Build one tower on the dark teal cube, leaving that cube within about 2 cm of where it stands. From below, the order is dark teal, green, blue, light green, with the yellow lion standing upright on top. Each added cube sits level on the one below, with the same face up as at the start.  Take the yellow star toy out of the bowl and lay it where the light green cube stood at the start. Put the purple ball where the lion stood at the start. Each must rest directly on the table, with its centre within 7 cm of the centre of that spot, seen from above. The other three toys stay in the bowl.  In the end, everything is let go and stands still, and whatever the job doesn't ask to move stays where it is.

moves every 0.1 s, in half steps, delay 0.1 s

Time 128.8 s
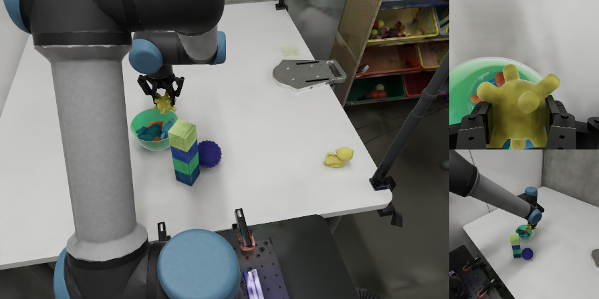C550 R462684451500600500600500492037

R679554547
R673594546
R640622538
R609640529
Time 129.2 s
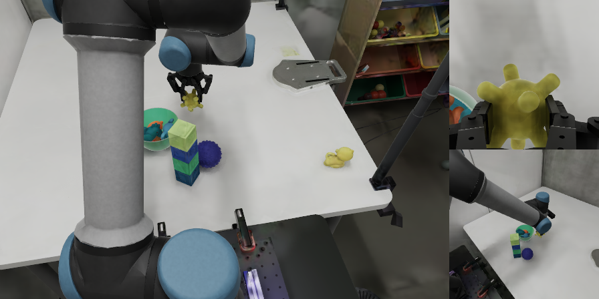C550 R483688456500600500600500492037

R571624519
R544606512
R523576508
R512554506
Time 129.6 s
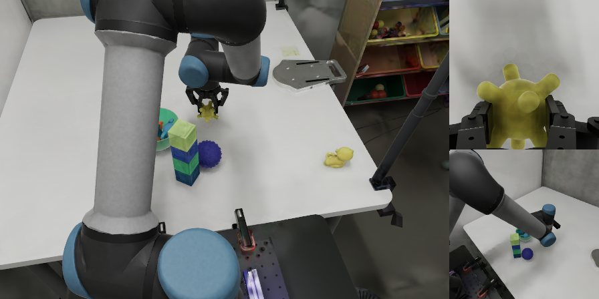C550 R493703459500600500600500492037

R506534505
R504520505
R504512505
R502508503
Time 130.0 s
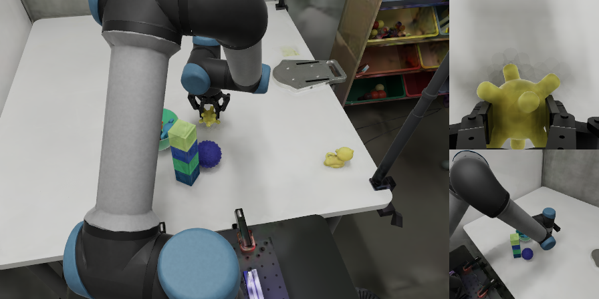C550 R494707459500600500600500492037

R502504503
R502502503
hold
hold
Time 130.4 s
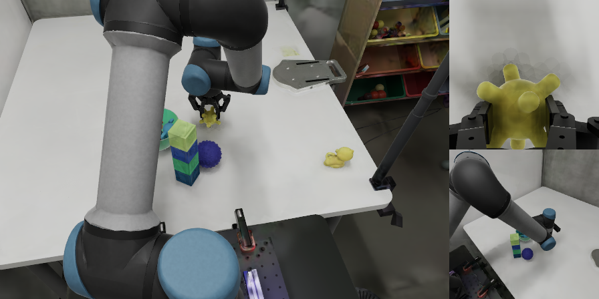C550 R494708459500600500600500492037

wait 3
R499500498500500500540
R499502498500500500540
R499504498500500500540
R499504498500500500540
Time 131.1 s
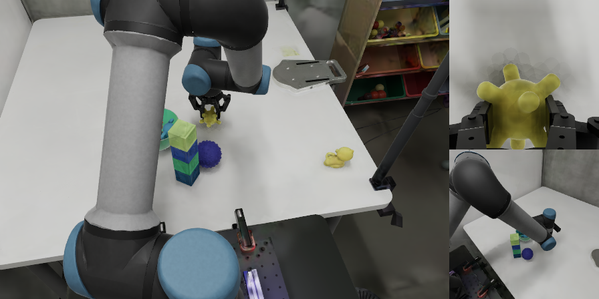C550 R494708459500600500600500492041

R499504498500500500540
R499504498500500500526
R499504498499500498511
R499504498499500498509
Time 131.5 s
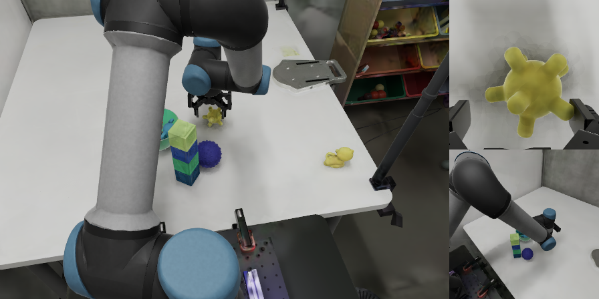C550 R494708460500600500600500492080

R499504498
hold
hold
hold
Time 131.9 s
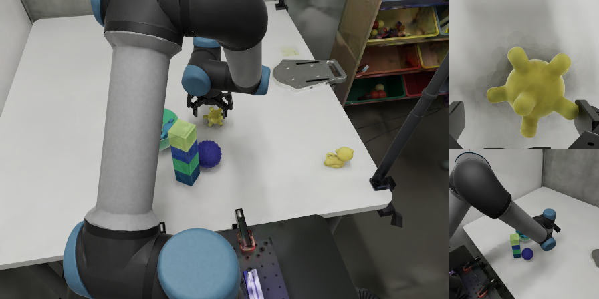C550 R494709459500600500600500492085

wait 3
R500474500
R500450500
R524422489501496502500
R547400480501492502500
R593400461501478502500
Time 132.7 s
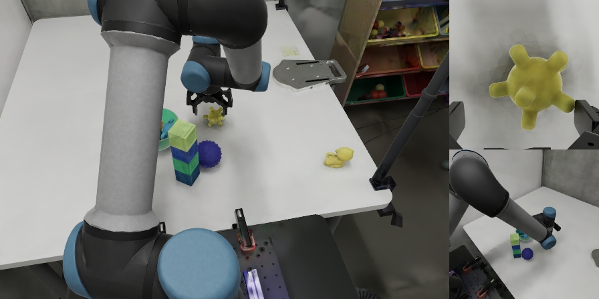C550 R494705459500600500600500492085

R631406445500468500500
R661422431500454500500
R681434421500446500500
R691446416500436500500
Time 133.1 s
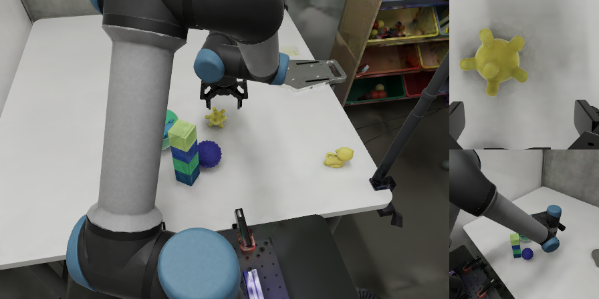C550 R508694454500600500600500504085

R697456414500430500500
R701464411500426500483
R702468410500422500483
R702474410500420500483
